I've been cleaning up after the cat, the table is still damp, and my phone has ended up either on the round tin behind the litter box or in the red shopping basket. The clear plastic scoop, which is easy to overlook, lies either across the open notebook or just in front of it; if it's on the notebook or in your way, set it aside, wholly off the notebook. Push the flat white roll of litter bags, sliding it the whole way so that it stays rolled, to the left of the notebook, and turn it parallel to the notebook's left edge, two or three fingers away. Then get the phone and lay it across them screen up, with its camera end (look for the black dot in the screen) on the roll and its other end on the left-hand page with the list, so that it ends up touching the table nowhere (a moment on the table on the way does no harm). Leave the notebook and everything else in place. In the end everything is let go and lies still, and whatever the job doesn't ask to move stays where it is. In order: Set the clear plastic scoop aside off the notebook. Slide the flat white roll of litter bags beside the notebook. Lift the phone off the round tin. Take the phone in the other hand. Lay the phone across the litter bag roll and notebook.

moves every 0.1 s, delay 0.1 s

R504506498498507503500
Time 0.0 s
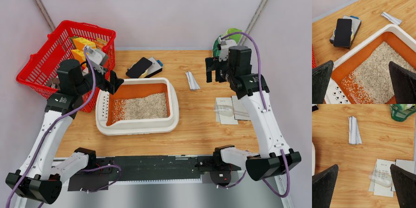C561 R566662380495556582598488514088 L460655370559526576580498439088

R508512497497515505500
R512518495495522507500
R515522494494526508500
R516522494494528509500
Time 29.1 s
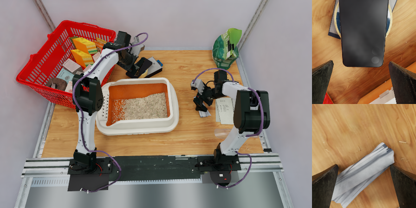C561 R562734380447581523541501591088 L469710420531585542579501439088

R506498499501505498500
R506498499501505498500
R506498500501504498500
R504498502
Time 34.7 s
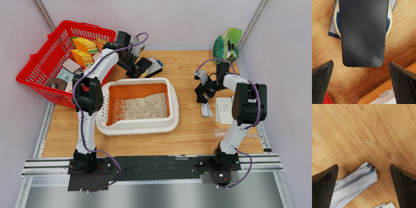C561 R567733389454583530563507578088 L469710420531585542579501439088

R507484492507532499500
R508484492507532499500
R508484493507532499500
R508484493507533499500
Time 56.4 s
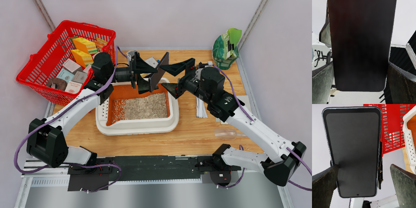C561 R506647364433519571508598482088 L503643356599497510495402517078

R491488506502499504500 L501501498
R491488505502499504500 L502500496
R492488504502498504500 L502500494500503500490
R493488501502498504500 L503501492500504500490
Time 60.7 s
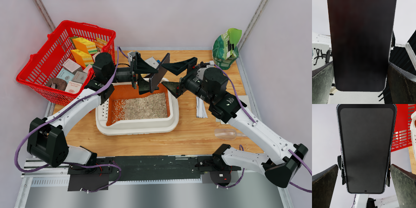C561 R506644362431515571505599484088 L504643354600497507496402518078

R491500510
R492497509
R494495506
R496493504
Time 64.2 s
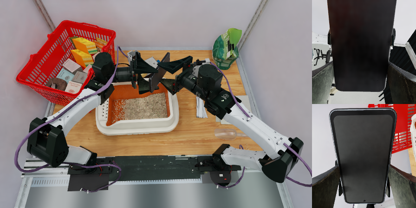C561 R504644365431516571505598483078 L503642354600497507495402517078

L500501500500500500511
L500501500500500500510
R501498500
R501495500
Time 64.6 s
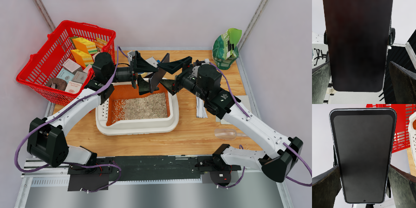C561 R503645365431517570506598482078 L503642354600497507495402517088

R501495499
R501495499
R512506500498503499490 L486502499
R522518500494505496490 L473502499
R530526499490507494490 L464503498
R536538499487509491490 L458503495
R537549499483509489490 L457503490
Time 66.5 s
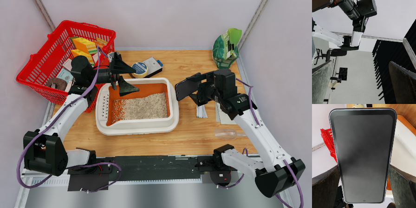C561 R540675369468561572519579442078 L484643353600496508494402517088

R533560489479506489490
R533562488477506489490
R534562487477507489490
R533559486478507490490
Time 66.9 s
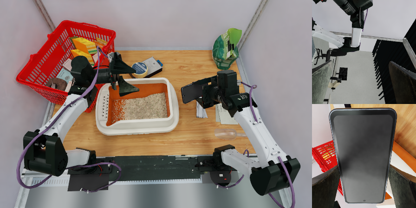C561 R550687369480574565521568429078 L484643353600496508494402517088

R535558486477508490490
R537559486476509489490
R533553485478508490490
R534553484476510489490
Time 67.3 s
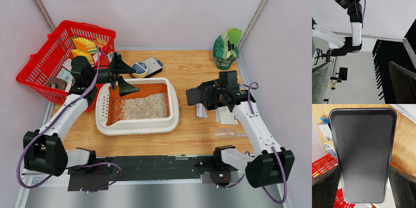C561 R559696371490582556519557420078 L484643353600496508494402517088

R535552483475511488490
R537552484472513487490
R538548485471515487490
R536538487472516487490
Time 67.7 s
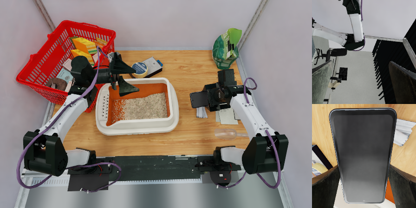C561 R568710371506592538516536408078 L484643353600496508494402517088

R535530489474517487490
R534528488474518487490
R535529484473519486490
R534532480472519487490
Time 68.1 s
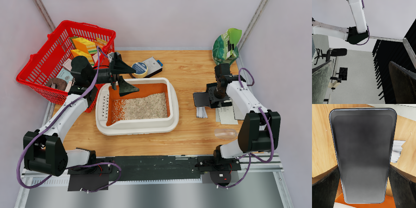C561 R575717376520596521507520402078 L484643353600496508494402517088

R533533477472518487490
R527533474477514489490
R520532471481510492490
R515528469485507494490
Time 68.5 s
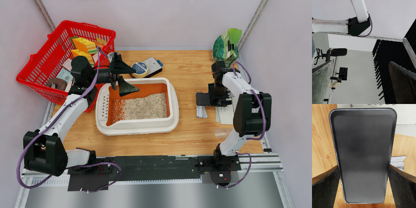C561 R579724378527596508499509400078 L484643353600496508494402517088

R512525470487506495490
R512527469487505495490
R511527467487505496490
R511524467487505496490
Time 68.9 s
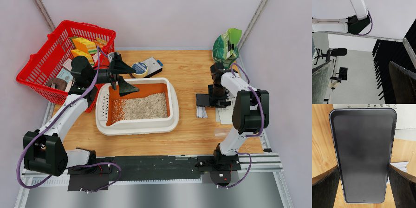C561 R580727379528596508497509400078 L484643353600496508494402517088

R510522467487504496490
R510522468487504496490
R510524466487504496490
R510524466486504496490
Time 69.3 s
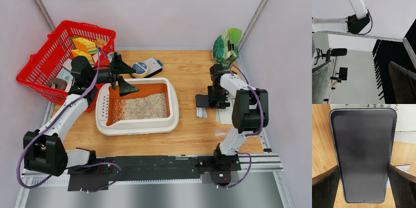C561 R580730379528596508497510401078 L484643353600496508494402517088

R510521465486504496490
R510517466486504496490
R510515466487504496490
R510514465487504496490
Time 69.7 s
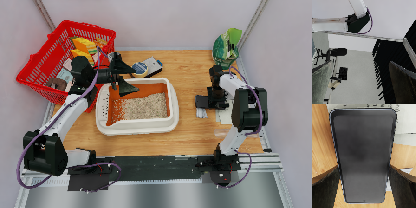C561 R580731379529595508496510401078 L484643353600496508494402517088

R510514465486504496490
R509512467487503497490
R507507474490502497490
R504505479491501499490
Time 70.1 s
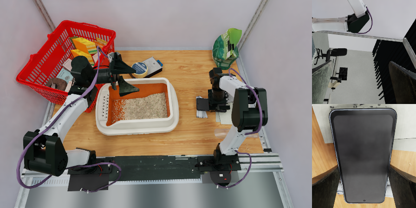C561 R582734375532595503494505400078 L484643353600496508494402517088

R501504482492501500490
R500504484493500500490
R500503488495499500490
R499502493497499500490
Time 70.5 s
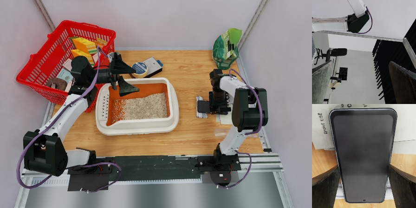C561 R583734372532595498492501400078 L484643353600496508494402517088

R499502495
R499502495
R499502495
R499502496
R499501497
R500501498499499500490
R500500499
R500500500500499500514
R500500501500499500511
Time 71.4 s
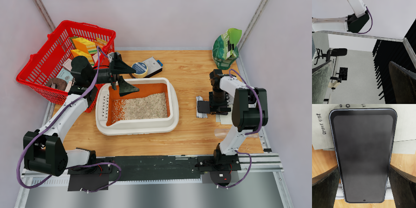C561 R583734372532595498492500400082 L484643353600496508494402517088

R500485501500499500511
R500469505
R499454508503499501500
R499442514506499501500
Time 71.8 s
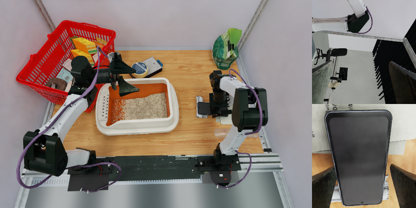C561 R583732368533594491492493401088 L484643353600496508494402517088

R499435517509499501500
R499433516509499501500
R499449514508499501500
R499465512507499501500
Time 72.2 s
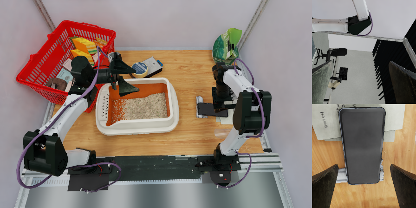C561 R583717369533594492492494401088 L484643353600496508494402517088

R499479511507499501500
R499483513508499501500
R499484518510499501500
R499484519511499501500
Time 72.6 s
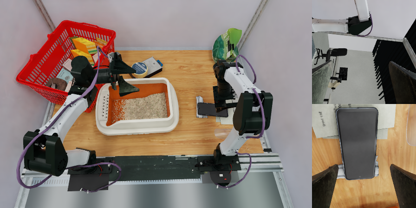C561 R583716368533594489492491401088 L484643353600496508494402517088

R499485519511499501500
R499487516509499501500
R499493513507500501500
R498499508503500501500
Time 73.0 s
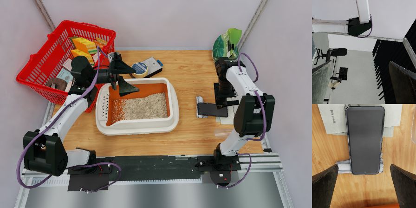C561 R583711371533594497493499400088 L484643353600496508494402517088

R498503504
R498503502
R498503501
R498503500
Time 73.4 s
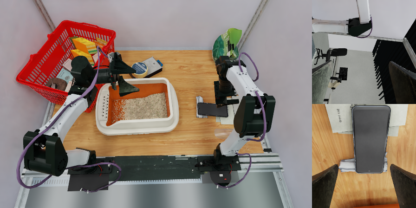C561 R583711373533595499493501400088 L484643353600496508494402517088

R498503499
R499503499
R499503499
R500503499
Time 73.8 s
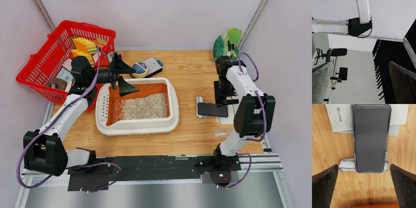C561 R583711373532595499493501400088 L484643353600496508494402517088

R500503499
R500502499
hold
hold
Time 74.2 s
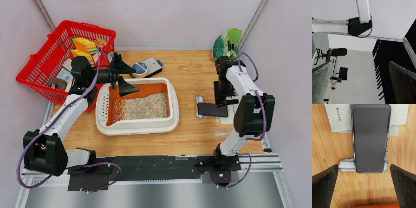C561 R583712372532595498493500400088 L484643353600496508494402517088

hold
hold
hold
hold
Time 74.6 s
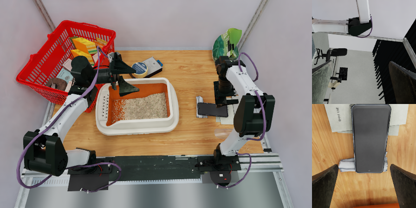C561 R583712372532595498493500400088 L484643353600496508494402517088

hold
hold
hold
hold
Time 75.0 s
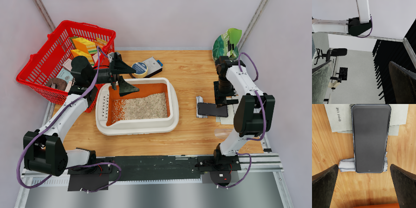C561 R583712372532595498493500400088 L484643353600496508494402517088

hold
hold
hold
